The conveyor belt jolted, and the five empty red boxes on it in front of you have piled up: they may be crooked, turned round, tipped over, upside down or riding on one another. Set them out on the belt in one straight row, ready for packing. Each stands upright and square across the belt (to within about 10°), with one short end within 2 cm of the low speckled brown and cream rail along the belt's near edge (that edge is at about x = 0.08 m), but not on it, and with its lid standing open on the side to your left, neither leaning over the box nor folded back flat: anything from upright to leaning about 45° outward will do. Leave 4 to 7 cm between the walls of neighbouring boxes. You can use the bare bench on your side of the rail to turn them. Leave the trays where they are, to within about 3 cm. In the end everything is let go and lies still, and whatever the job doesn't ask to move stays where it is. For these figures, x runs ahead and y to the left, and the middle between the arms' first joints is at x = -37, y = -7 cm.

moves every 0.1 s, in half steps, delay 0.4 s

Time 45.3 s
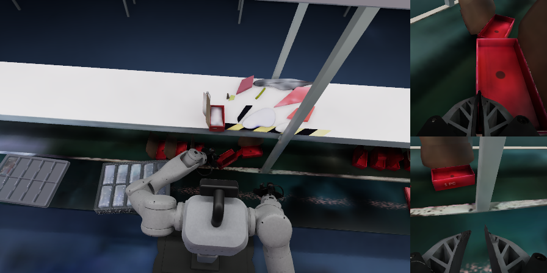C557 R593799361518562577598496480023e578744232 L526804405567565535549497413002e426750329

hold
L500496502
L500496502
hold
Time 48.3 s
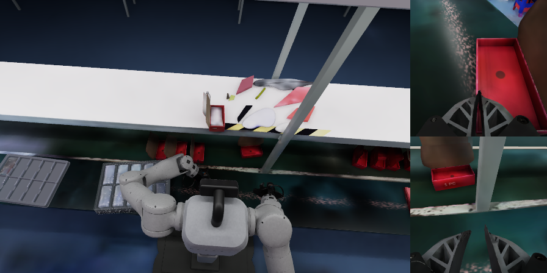C557 R593799361518562577598496480023e578744232 L521820360569565469459500409005e421741335

hold
hold
L473466511
L447430524
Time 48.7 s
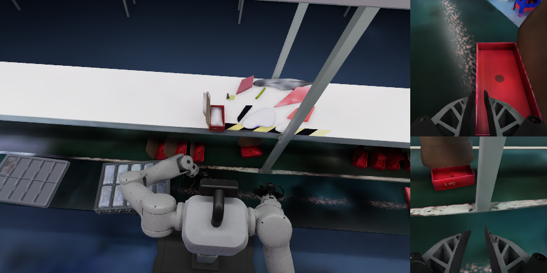C557 R593799361518562577598496480023e578744232 L521820359569565469459500409015e419740335

L431412541502498500540
L427414540502498500540
L425416538502498502540
L427414540502500502535
L457446527502500500523
L486482515502498500510
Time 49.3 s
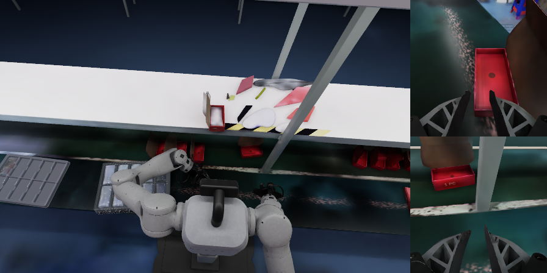C557 R593799361518562577598496480023e578744232 L510805364569565468459499409047e413733333

hold
hold
hold
R485500510502494500500e508504505
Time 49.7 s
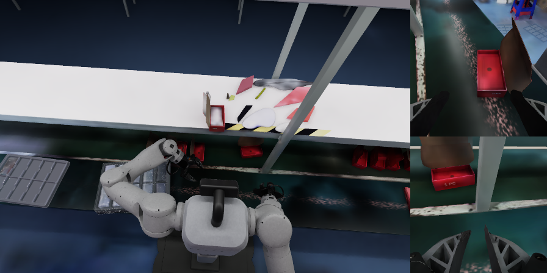C557 R593799361518562577598496480023e578744232 L501794369569565469459500409081e408727332

R439500539507478507500e524514521
R377498571515456512500e545528543
R328494581521436514500e563534563
R295494566521420514500e575534581
R291502531517412508500e582526594
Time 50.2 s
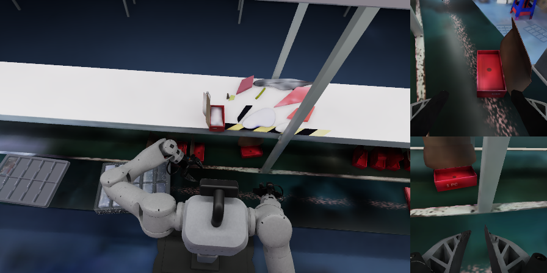C557 R588798364512560579599498486023e581746235 L501794369569565468459499409082e408727332

R310516491512410501500e583514600
R346536455507410495500e579500599
R395550430501418488500e572486591
R446558426498432486500e560478575
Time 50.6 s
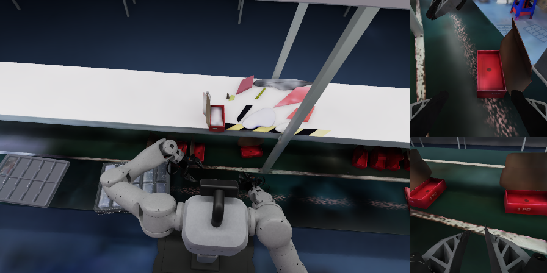C557 R548797376462547579591506541023e595751248 L501794369569565469459499409082e408727332

R479550435495450487500e544478555
R498536460497472490500e526484533
R502514484498488496500e511494513
R500504496
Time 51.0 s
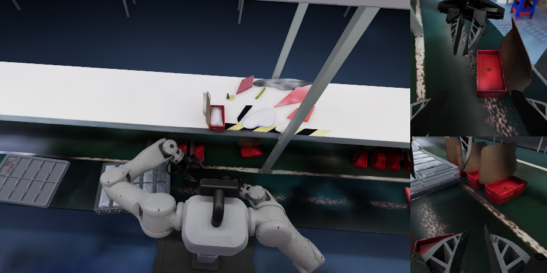C557 R524805363426549546553501585023e608750265 L501794369569565469459499409082e408727332

hold
hold
hold
R502512500497502492500
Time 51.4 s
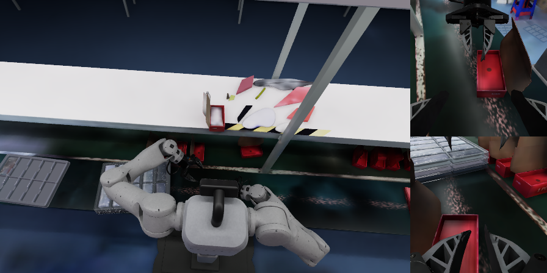C557 R524810358423553535541500591023e613748271 L501794369569565469459499409082e408727332

R502526500494502485500
R498526498494500483500
R498518500495498487500
R498518500493500489500
R502526498492500485500
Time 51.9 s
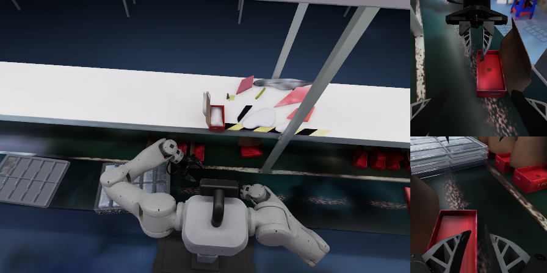C557 R525813358426558534542500591023e613748272 L501794369569565469459499409082e408727332

R500528498492500483500
R498520500495500487500
R496512500
R498512498
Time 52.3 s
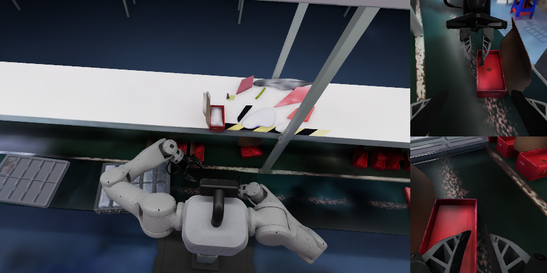C557 R526818358433568531542500591023e612750274 L501794369569565469459499409082e408727332

R500508498498500500476
R500502500500500500476
R500500500500500500489
hold
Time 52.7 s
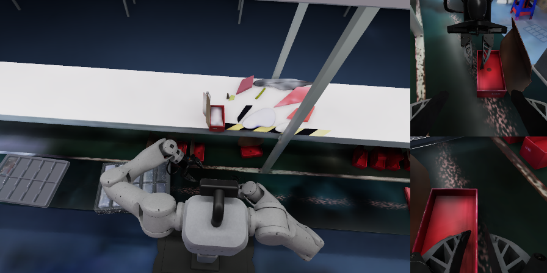C557 R526821358437572530542499591023e611751276 L501794369569565469459499409082e408727332

hold
hold
R500470500
R500440500
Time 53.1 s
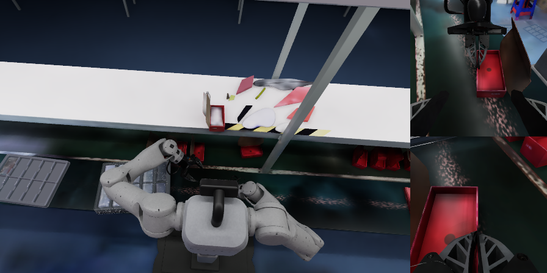C557 R526822358437572529542500591003e611750275 L501794369569565469459499409082e408727332

R528418499502516502498
R561414495502530502498
R545452491500520500498
R513484495
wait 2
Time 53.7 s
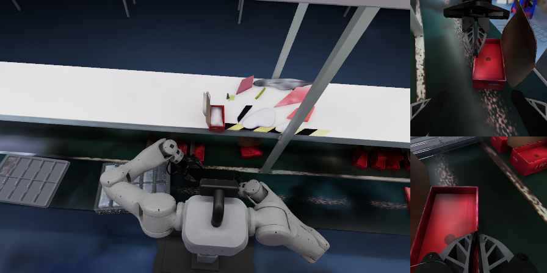C557 R532808358441572537553500585003e614746272 L501794369569565469459499409082e408727332

hold
hold
hold
hold
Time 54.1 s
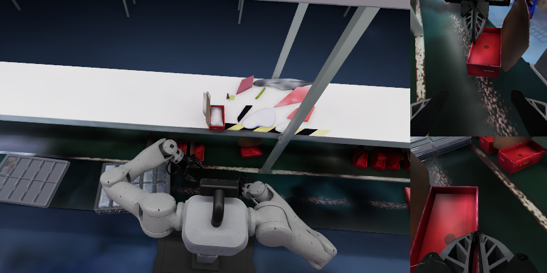C557 R534806357442572538554500584003e616743268 L501794369569565469459499409082e408727332

hold
R501500506500502500498e498504502
R507502529502510500498e490514503
R514506558506522503498e481526506
R523510583510534503498e471538509
R529514600510540503498e460548516
R534516610508546505498e451556525
R537516617507550507498e444558532
R534518612505550507498e435558541
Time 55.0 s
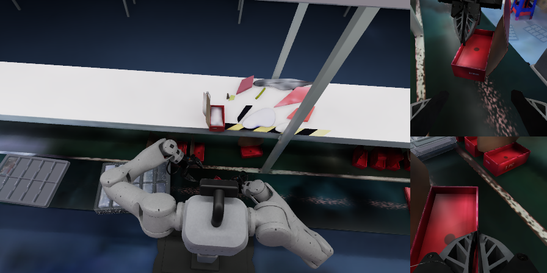C557 R537806368447569549566497575003e612748270 L501794369569565469459499409082e408727332

R528522606501550506498e428556548
R517522599499548506498e423552558
R504520589498544504498e422544564
R490518575494540503498e420534568
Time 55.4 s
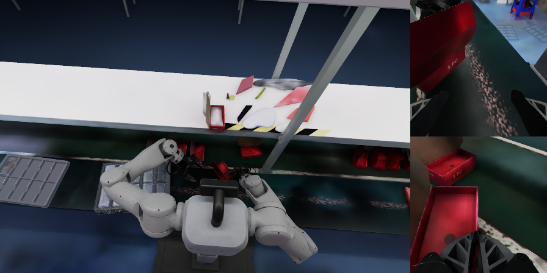C557 R545810391466565568589497546003e601758276 L501794369569565469459499409082e408727332

R477514564492534503498e422526568
R466510555492528501498e424516564
R461504544492522499498e431510561
R458498534492516499498e440504554
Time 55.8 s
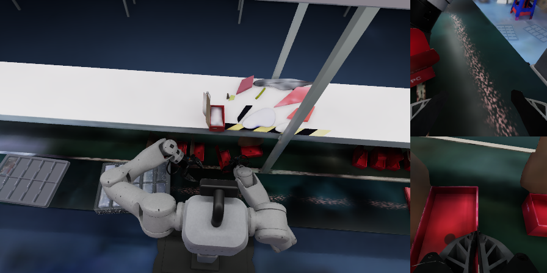C557 R547814409489566574599501514003e586767287 L501794369569565469459499409082e408727332

R463496526492512499498e451500543
R470496519494508499498e462498532
R481496512498504498498e478498520
R492498503e493498507
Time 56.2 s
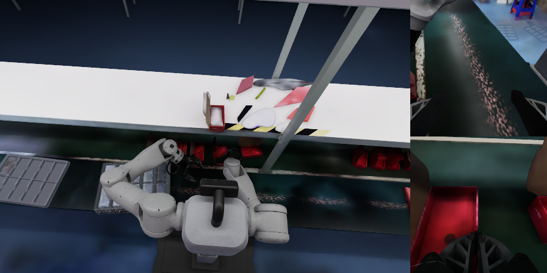C557 R541816418502570571600501496003e572770298 L501794369569565469459499409082e408727332

hold
hold
hold
hold
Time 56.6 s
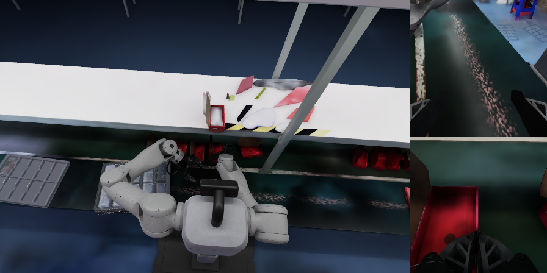C557 R537815421505572569600500492003e566770303 L501794369569565469459499409082e408727332

R500510502
R500524502
R502530502
R504520500
R502512500
R500506500500500500514
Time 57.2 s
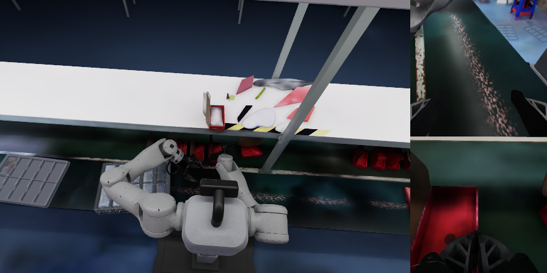C557 R536817421505572569600500492003e566770303 L501794369569565469459499409082e408727332

R500504500500500500514
R502502500500500500510
hold
hold
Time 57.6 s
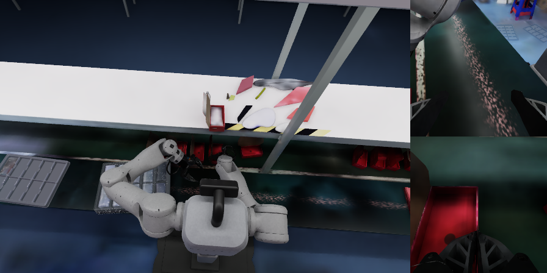C557 R536820421505572569600500492005e567770304 L501794369569565469459499409082e408727332

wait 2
R499466472
R496430443
R492412445502516502511e478510459
R497414457502532502511e444506478
R488446479502520502506
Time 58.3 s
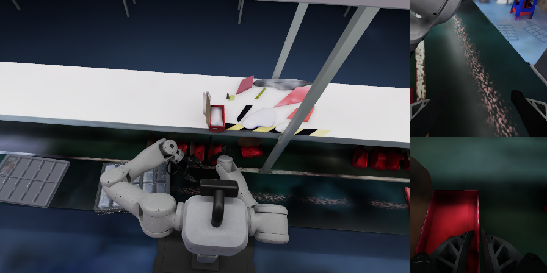C557 R537818419506572569600499492015e566770302 L501794369569565469459499409082e408727332

R489484493
R500504498
hold
hold
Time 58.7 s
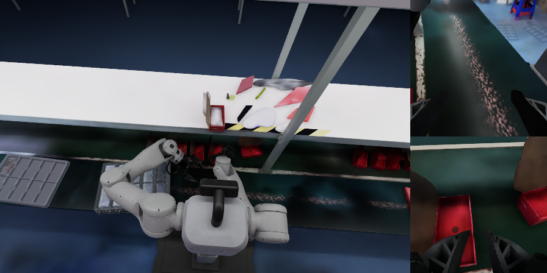C557 R536802411515571568598500479025e561772297 L501794369569565469459499409082e408727332

hold
hold
R508500505500504500500e498500504
R534502522502514498500e494498515
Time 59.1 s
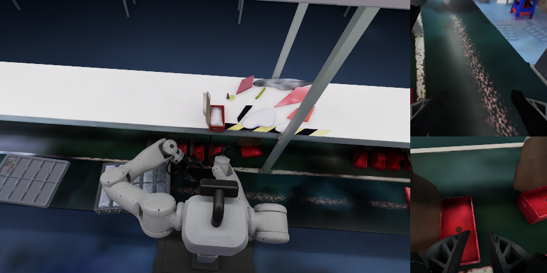C557 R536802411515572568598500478025e560772297 L501794369569565469459499409082e408727332

R566500542504528498500e488494531
R598500555506542497500e483490546
R618500558509554495500e477484558
R627504550508562497500e475480566
R623508536506564499500e472472571
R612512521504564500500e470466573
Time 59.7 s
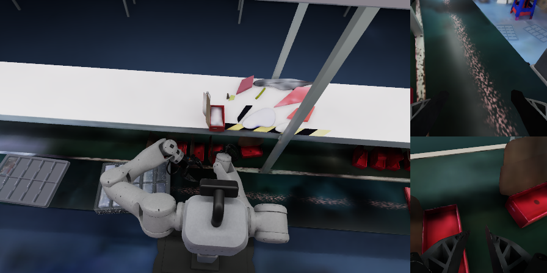C557 R548803417529570566592499461025e557770302 L501794369569565469459499409082e408727332

R590518504502564502500e468462573
R564522489499560506500e470456571
R536522480497554508500e471456563
R513522475495548508500e473454557
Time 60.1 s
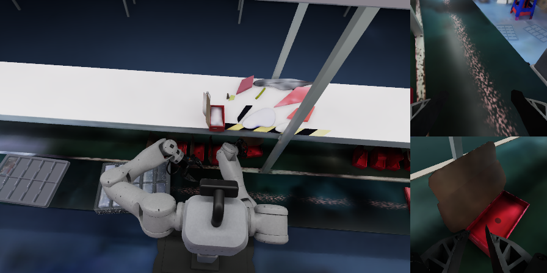C557 R573805425557566549564501424025e552765315 L501794369569565469459499409082e408727332

R493520475495538508500e477458548
R483516476495530506500e480464536
R480512480496522504500e485472526
R485506490498512504500e490482517
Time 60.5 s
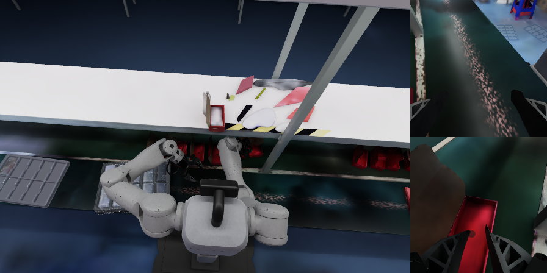C557 R583809420569569522528502404025e546758327 L501794369569565469459499409082e408727332

R494500497e495494506
hold
hold
hold
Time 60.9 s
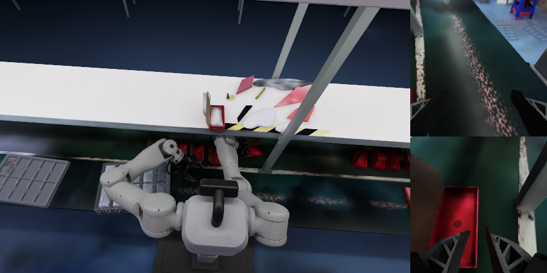C557 R579812416569572509513500401025e543752333 L501794369569565469459499409082e408727332

hold
R508508503
R516516504
R524522503
R524522503
R516514502
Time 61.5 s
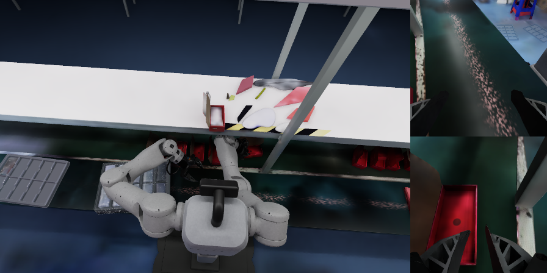C557 R579812416569572508512500401025e543751334 L501794369569565469459499409082e408727332

R516514502
R520520502
R524522501
R522522502
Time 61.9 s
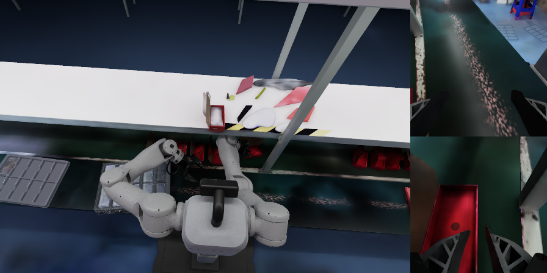C557 R583816417569572508512500401025e545750335 L501794369569565469459499409082e408727332

R516514502
R512510501
R510508503
R508506501500500498474
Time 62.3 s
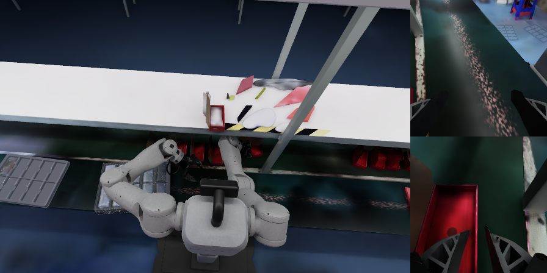C557 R586820417569572509512500401025e547750337 L501794369569565469459499409082e408727332

R504502498500500500474
R504500500500500500487
hold
hold
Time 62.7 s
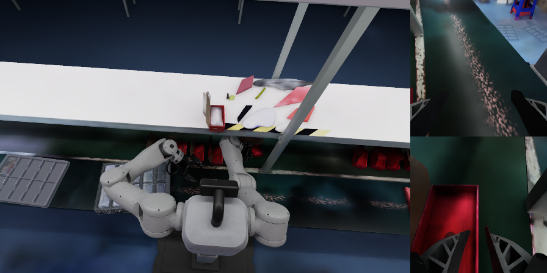C557 R588822418569572508512500401013e548749338 L501794369569565469459499409082e408727332

hold
R502470500
R500440500
R495450506504484498498
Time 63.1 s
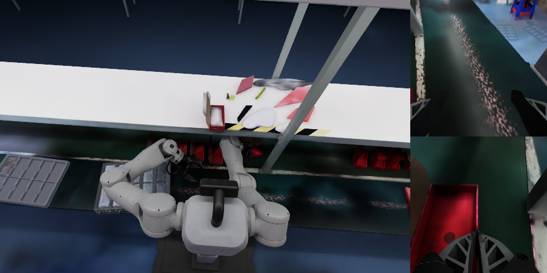C557 R588822417569572508512500401003e548749337 L501794369569565469459499409082e408727332

R489476505504466496498
R489494495503462494498
R488492497505462494498e492546427
R492488499505462494498e502540430
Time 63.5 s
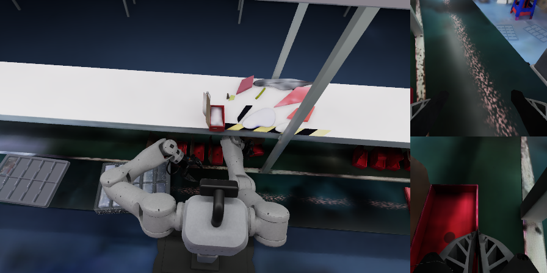C557 R589813418569572512516501401003e547753332 L501794369569565469459499409082e408727332

R490490497504464496498
R490488499505462494498
R490488499505462494498
R490490497503462494498
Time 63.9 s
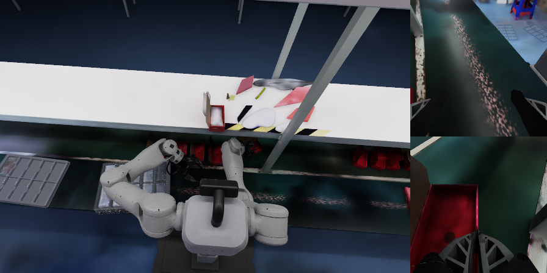C557 R586812418565569532543501410003e547763318 L501794369569565469459499409082e408727332

R490490497503462494498
R490488499504462496498
R490488499504462496498
R496492498502478496498
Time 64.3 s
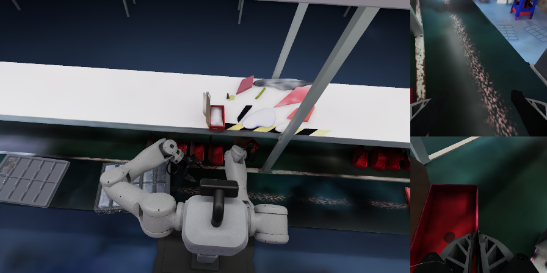C557 R584810418555566551567502425003e553769306 L501794369569565469459499409082e408727332

R498498498500494498498
R496500500
hold
hold
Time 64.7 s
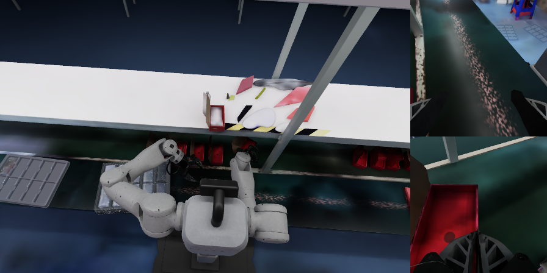C557 R583808418544563564582501443003e561771298 L501794369569565469459499409082e408727332

R491498507500492500498e514500500
R471500523500474500498e546498501
R454504531498454500498e584492503
R443516520492442499498e606482504
R448528496486442498498e610472502
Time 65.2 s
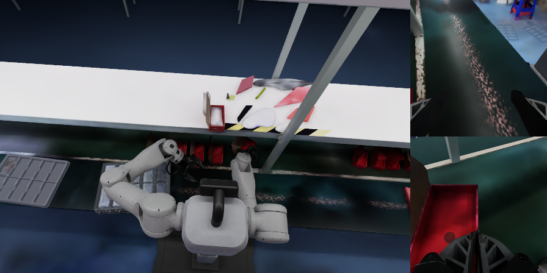C557 R582808419542563565583501445003e565771297 L501794369569565469459499409082e408727332

R460536477484452500498e595470501
R479526475488470501498e560476501
R493510489494488499498e524490501
hold
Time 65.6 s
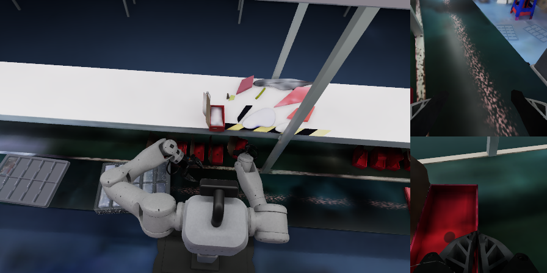C557 R571812422514568572598501480003e580769298 L501794369569565469459499409082e408727332

hold
hold
hold
R500512500
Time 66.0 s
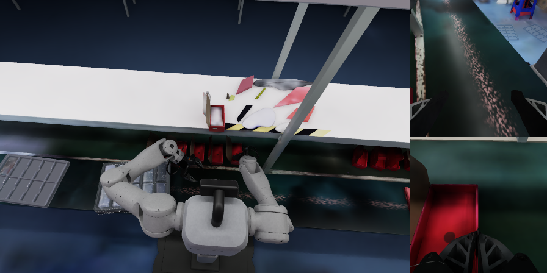C557 R568816419505572569600500492003e589765298 L501794369569565469459499409082e408727332

R500524500
R500532500
R500520500
R500510500
R500506502
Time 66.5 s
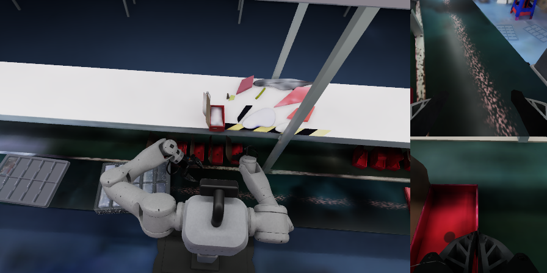C557 R568818419505572569600500493003e589765298 L501794369569565469459499409082e408727332

R500504502502502500514
R498502502502502500514
R498502500500500500510
hold
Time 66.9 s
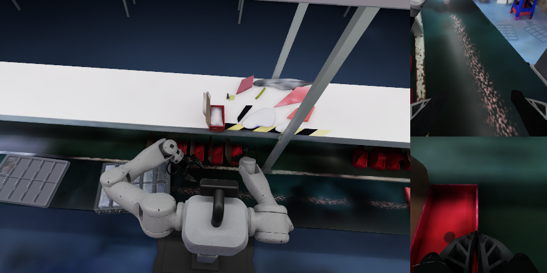C557 R568821419505572569600500493003e589765298 L501794369569565469459499409082e408727332

hold
hold
hold
R499464472
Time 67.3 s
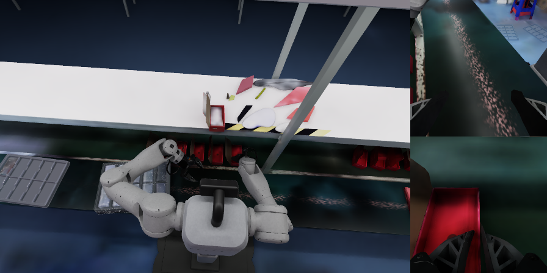C557 R568821419505571570600500492015e590765296 L501794369569565469459499409082e408727332

R496428443
R496410447502500500540e529492455
R497414457502500500540e529488471
R498446480502500500540
R498480496502500500534
R502500498500500500521
R502500500500500500508
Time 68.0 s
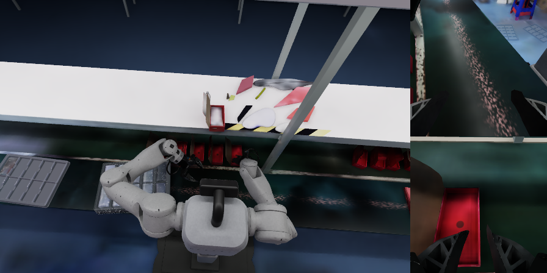C557 R567806409506572569600500492048e592765291 L501794369569565469459499409082e408727332

hold
hold
hold
hold
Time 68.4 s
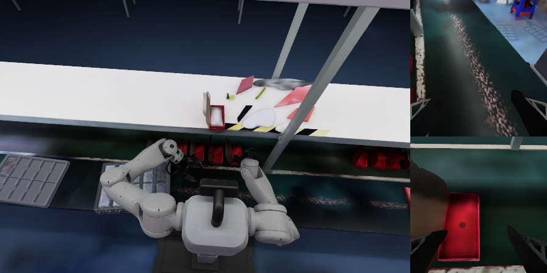C557 R567804408505572570600500492081e594764290 L501794369569565469459499409082e408727332

hold
hold
hold
hold
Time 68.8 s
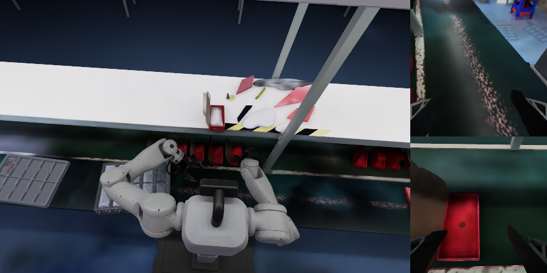C557 R567804408506572570600500492081e594764290 L501794369569565469459499409082e408727332

hold
hold
hold
hold
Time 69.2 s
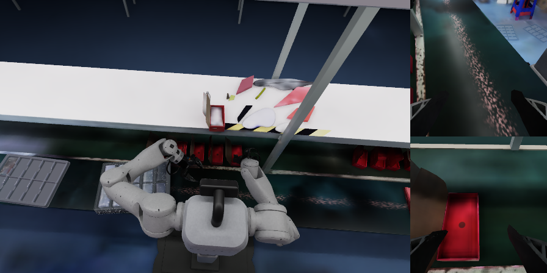C557 R567804408506572570600500492081e594764290 L501794369569565469459499409082e408727332

hold
hold
hold
hold
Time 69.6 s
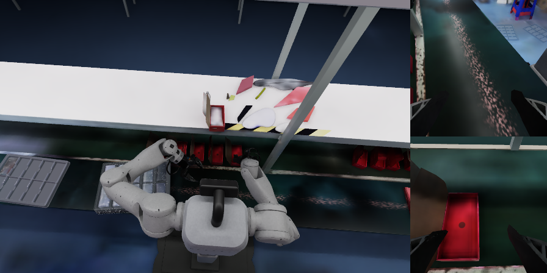C557 R567804408506572570600500492081e594764290 L501794369569565469459499409082e408727332

done
